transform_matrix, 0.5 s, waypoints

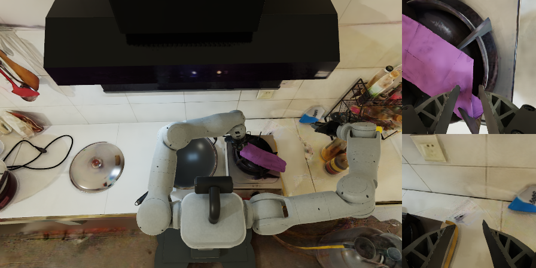R 462 -550 310, 64 30 -71, 26 -95 -17, 42. L 396 -187 177, 0 -25 -97, 3 97 -25, 31. Camera -131 46 1276, 48 -1 -87, -1 -100 1
right matrix: 0.722 0.255 0.643 0.462 0.071 -0.952 0.298 -0.550 0.688 -0.170 -0.705 0.310; gripper: 0.042
left matrix: -1.000 0.026 -0.004 0.396 0.026 0.969 -0.247 -0.187 -0.002 -0.247 -0.969 0.177; gripper: 0.031

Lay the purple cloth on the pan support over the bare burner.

right matrix: 0.723 0.256 0.642 0.462 0.070 -0.951 0.300 -0.550 0.688 -0.172 -0.705 0.310
left matrix: -1.000 -0.011 0.002 0.393 -0.011 0.941 -0.338 -0.174 0.002 -0.338 -0.941 0.227; gripper: 0.036
